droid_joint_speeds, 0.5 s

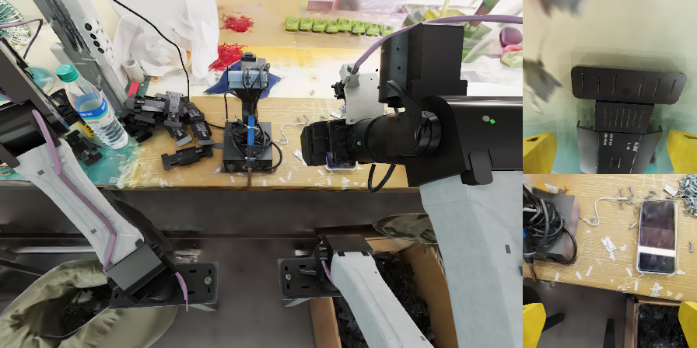R joints -2 41 58 -70 -4 -7, 181 -163 944, 61 6 -79, 11 -99 1, 90. L joints 38 136 119 -79 1 -14, 341 437 758, -8 -9 -99, 80 -60 -1, 73. Camera -78 -5 1272, 52 -5 -85, -5 -100 3

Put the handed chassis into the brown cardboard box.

[0.37, -0.13, -0.12, 0.17, -0.03, 0.02, 0.05, 0.00, 0.00, -0.01, 0.01, 0.00, 0.00, 0.22]
